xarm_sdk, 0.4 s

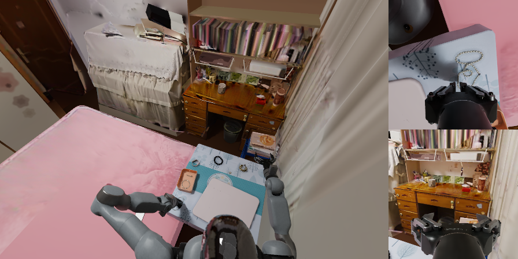R 654 -394 281, 97 -9 -24, -9 -100 0, 102. L 374 213 17, 32 -26 -91, 63 78 -1, 12. Camera -46 66 1332, 66 4 -75, 2 -100 -3
right.set_servo_cartesian([653.9, -393.9, 281.2, 179.9, -76.1, -5.1])
right.set_gripper_position(850)
left.set_servo_cartesian([373.8, 213.5, 16.7, -179.4, 24.3, 141.5])
left.set_gripper_position(97)

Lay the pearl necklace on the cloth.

right.set_servo_cartesian([653.9, -393.8, 281.4, 180.3, -76.2, -5.5])
left.set_servo_cartesian([374.7, 214.7, 11.2, -179.6, 24.2, 141.4])
left.set_gripper_position(100)
